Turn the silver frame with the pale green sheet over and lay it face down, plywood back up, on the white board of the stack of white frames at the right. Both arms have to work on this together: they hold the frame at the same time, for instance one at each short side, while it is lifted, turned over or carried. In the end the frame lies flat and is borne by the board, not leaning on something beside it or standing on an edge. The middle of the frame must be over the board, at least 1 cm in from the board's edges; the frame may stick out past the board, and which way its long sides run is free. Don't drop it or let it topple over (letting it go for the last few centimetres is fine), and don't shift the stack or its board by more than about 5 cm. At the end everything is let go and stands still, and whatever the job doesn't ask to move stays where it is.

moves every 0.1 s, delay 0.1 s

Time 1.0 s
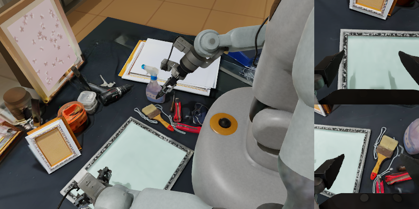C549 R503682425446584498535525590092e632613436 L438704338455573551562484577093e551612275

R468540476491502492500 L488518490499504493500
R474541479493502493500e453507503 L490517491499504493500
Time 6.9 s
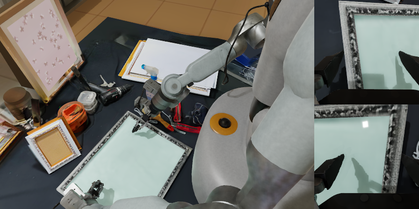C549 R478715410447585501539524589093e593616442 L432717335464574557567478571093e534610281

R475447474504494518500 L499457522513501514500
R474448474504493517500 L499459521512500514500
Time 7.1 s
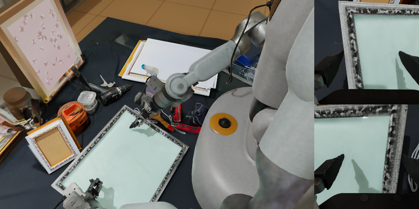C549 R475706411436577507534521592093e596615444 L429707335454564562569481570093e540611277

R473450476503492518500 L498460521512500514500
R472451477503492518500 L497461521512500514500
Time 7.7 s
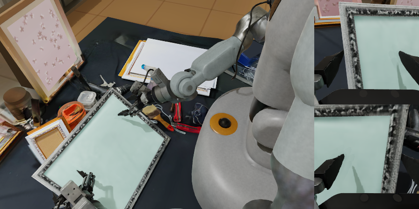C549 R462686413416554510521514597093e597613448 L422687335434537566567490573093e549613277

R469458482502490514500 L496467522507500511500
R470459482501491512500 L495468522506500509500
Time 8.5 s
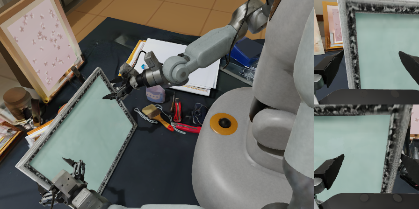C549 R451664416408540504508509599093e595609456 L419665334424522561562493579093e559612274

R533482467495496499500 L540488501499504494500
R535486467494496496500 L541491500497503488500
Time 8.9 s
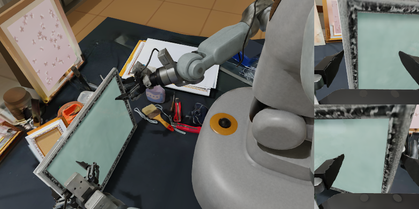C549 R466660410411545502509512599093e605608458 L435661328428536560560489579093e572605263

R537496469494496493500e524500497 L541498499496503486500
R537497470494496493500e525501495 L540499498497503486500
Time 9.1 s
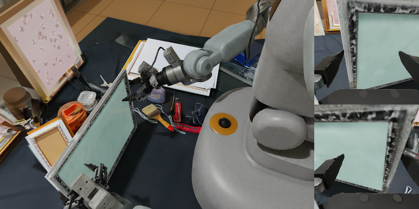C549 R471660408413549501509513599093e608608459 L440661325431543559560487579093e576602259

R533498472494497494500 L536499500497503487500
R529498475494497495500 L531498501498502489500
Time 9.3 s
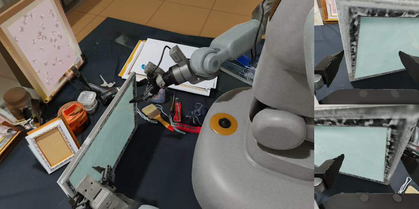C549 R478660405415553500509515598093e613608458 L447661323436552557558484580093e579598256

R517498479495497497500 L519497506500502494500
R506497483497498499500 L509496510502503498500
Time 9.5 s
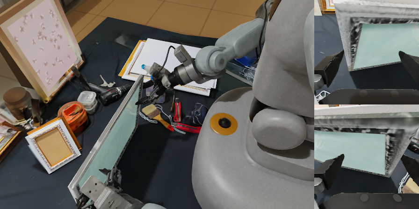C549 R483660403417556498509517598093e616607458 L452662321440558555557482580093e581596254

R502496485497498500500 L505496512502503500500
R501496485497497501500 L504496512502502500500
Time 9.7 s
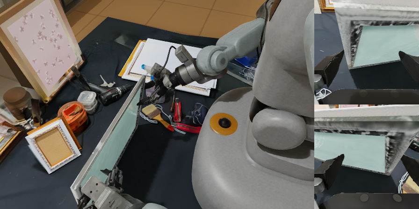C549 R484660403418557498510517598093e616607458 L452662321441558556557482580093e582595253

R501496486497497501500 L504496512503502500500
R501496486497497501500 L504496512503502500500
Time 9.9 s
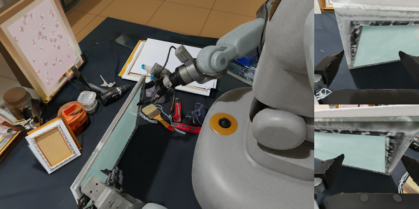C549 R484660403418557498510517598093e616607458 L452662321441558555557482580093e582595253

R501496486497498501500 L504496512503502500500
R501496486497498501500 L504496512503502500500
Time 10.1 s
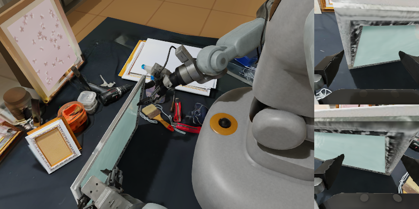C549 R484660403418557498509517598093e616607458 L452662321441558555557482580093e582595253

R500496486498498500500 L504496512503502500500
R500496486498497500500 L504496512503502500500
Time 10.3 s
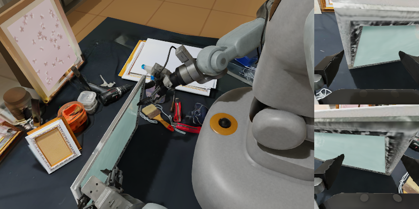C549 R484660403418557498510517598093e616607458 L452662321441558555557482580093e582595253

R500493498499492501500 L499495502501508501500
R500490511501486501500 L493493492500514503500
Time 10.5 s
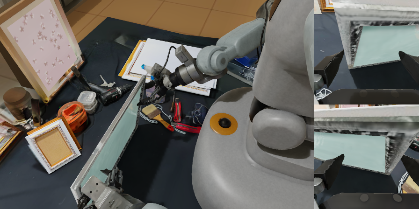C549 R484660403418557496508517598093e616606460 L452662321442558557559482579093e580595252

R498485512505483501500 L490490492499517504500
R496482512507483502500 L489491493497516505500
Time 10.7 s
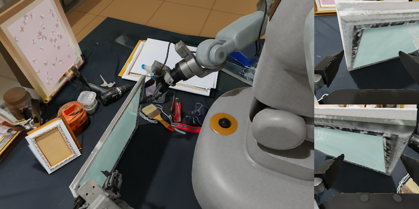C549 R484658406419557486493514599093e616600467 L451659319449556565571484569093e574591247

R496483504506482502500 L491491496496517505500
R496484503507482502500 L493491497496517505500
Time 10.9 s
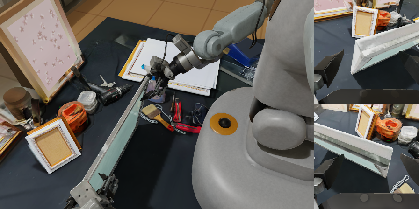C549 R484656406421558478480510597093e615595473 L450658319456557570580489559093e567588244

R494485499507482502500 L491491496496517505500
R493486497507483502500 L492493498496517505500
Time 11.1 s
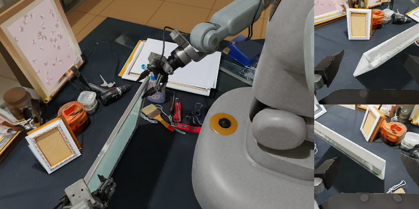C549 R483654406424558472470506595093e613591477 L449656319462557573586492551093e562585242

R492488493507483502500 L492492498496517505500
R492489490507482501500 L494493499496517505500
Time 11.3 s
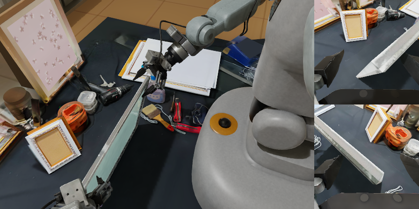C549 R482651405427559465458501591093e610588480 L448655319469558576592497539093e555583241

R492490484507482501487 L496492498496517505487
R493490481507483501487 L499491498497517505487
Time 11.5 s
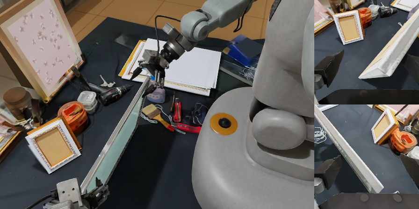C549 R480649402432561459446497584091e605586482 L448653319478559577596501527092e549581241

R492491472506482501480 L500492498497517505480
R490492469506482502486 L500493498496517505486
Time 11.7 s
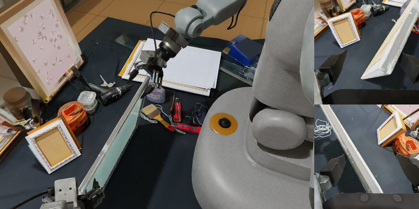C549 R479647396439563452433492574078e598585482 L449652318488561578599506510079e543579241

R487495464506482501482 L500493498496517505481
R486498461507482501487 L500494499497517505486
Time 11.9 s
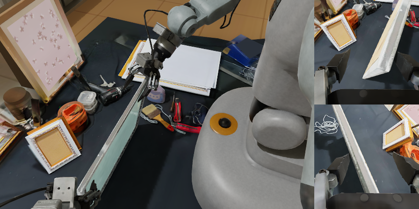C549 R477647389446565447424488564068e589584481 L450650318496563577599510497069e538579242

R483499455507482502481 L501496499497517505481
R483502452507482501487e441493482 L500496499497517505486e475491505
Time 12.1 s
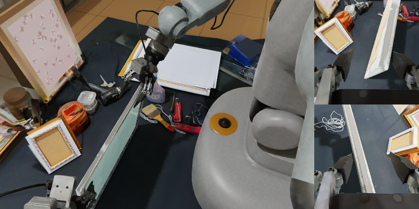C549 R474646382450567445418485555060e581584479 L451650317502565576598512487060e535578243

R480504449506483500483e438492476 L501497500497516505482e475488504
R477506450506484501488 L501498497496515505488
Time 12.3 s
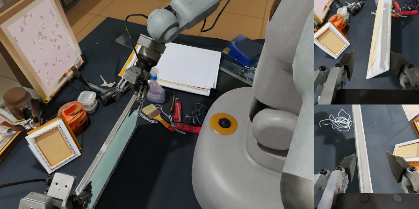C549 R469647369460570441410482541048e566583473 L452649317511567573594516471048e529577245

R486504471504491501460 L500499498498509502460
R495501493501498500460 L498498501500502501460
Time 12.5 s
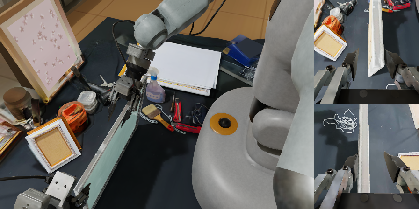C549 R466647361464571440408480533031e559582469 L452649316515569571592517464033e526576246

R499502502501500500469 L499499501500500500468e498496499
R498500502501500501485 L498499501501500500485
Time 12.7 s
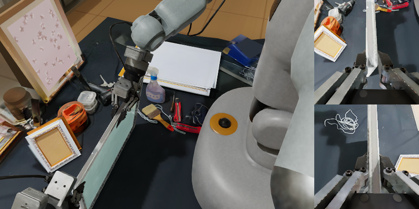C549 R466648361464572440408481533016e558582469 L452650317515569571592517464016e526576246

R499499500500500501485 L498498500500500500485
R499499500500500500485 L498498500500500501485
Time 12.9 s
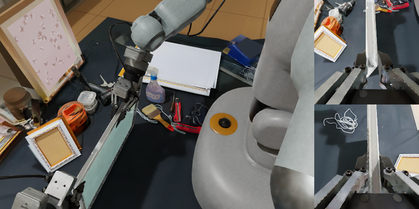C549 R466648362464572441408481533016e558582469 L452650317515569571592517464016e526576246

L499498500
L499498500
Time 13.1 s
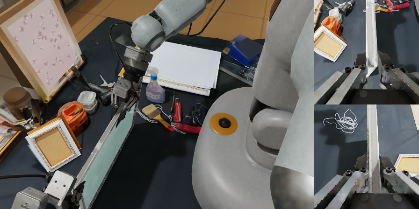C549 R466648362464572441408481533016e558582469 L452650317515569571592517464016e526576246

L499498500
hold
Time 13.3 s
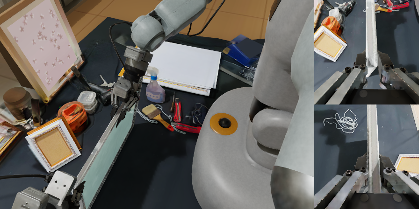C549 R466648362464572441408481533016e558582469 L452649317515569571592517464016e526575246

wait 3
R498490502501500502490 L498490501501500501490
R497480503501500503490 L496480502501500502490
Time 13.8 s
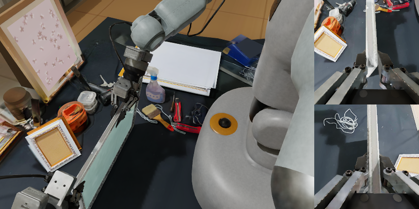C549 R466647362464572441408480533016e557581469 L452648317515568571591518464016e526574245

R495466505501500505490 L494469505501500504490e500475486
R495459507501500506490 L494463507502499505490e501468484
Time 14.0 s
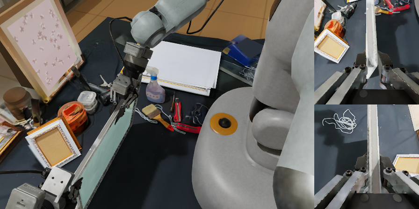C549 R465642363462572442408477533016e557579470 L451642318513568572591521464016e526570243

R495454512501499506490 L495458512502500506490
R497453517502499506490e502471520 L497457517501500506490
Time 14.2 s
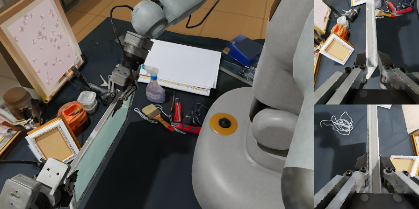C549 R464635365459571442409474533016e558577473 L450635320511567573590524464016e526566241

R499453523502500506490e507468523 L499458523501500506490
R501455526502500507490 L500460526502500506490
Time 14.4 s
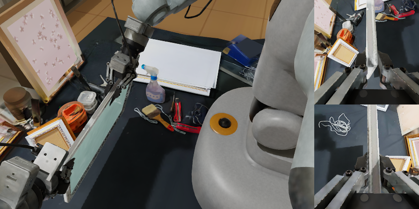C549 R463626369457570443410470532016e559571477 L449626324508567574589528465016e527561239

R505461531502499506490 L504465531502500505490
R507463534502499506490 L506467534501500505490e500483495
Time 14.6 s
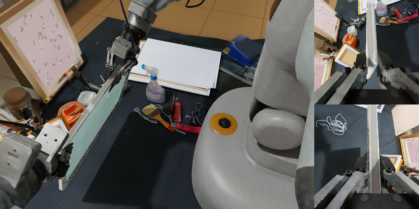C549 R464616376453569445412465531016e563565482 L450616332505566575588533465016e527557237

R510467538502500506490 L509471537501500505490e500487497
R512470539502500506490 L511475539501500505490
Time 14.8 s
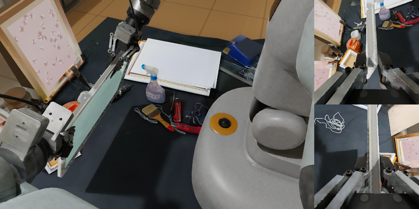C549 R466609384451568446413462531016e569560487 L452610339502565576586537466016e527554236

R514476541502499505490e538474522 L514480541502500504490
R514478543501499505490e541475520 L514482542502500505490
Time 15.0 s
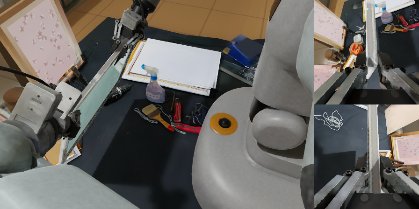C549 R468606390449567446414459530016e574557490 L454606346501564577586539466016e527554236

R517483544501500505490 L517486544503501504490
R519486544502500504490 L519488544504502503490
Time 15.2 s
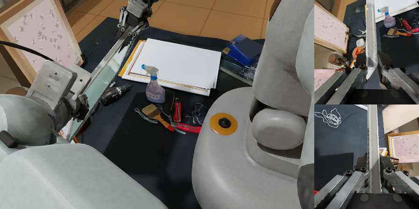C549 R472601401447566446415456530016e585552495 L458602357499562578584543467016e526557238

R519489545502500504490 L520491544506502502490
R519490545502500505490 L520491545507502502490
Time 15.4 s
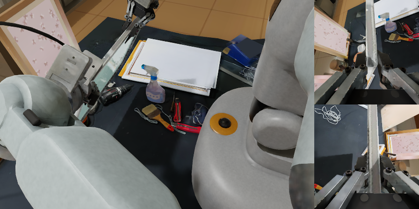C549 R475600408446565447416454529016e592549496 L461601364499560580583545467016e525560239

R520494545501500504490 L521495544506502502490
R521495545501500504490 L521496544506503502490
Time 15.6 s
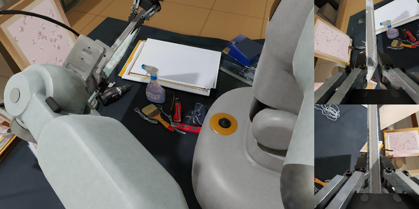C549 R480598420444564447417451528016e605546498 L467599375500555583582548468016e523567243

R521497545501501504490 L522497544507503501490e494533521
R521499545502501504490e543491495 L523499544507503501490
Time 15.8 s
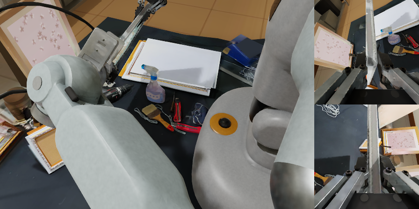C549 R485597428442563448419448528016e614543497 L471598384501551586580551468016e522573246

R522501545502500503490e540491493 L524501544506503501490
R522501546501500503490 L524501544506502501490
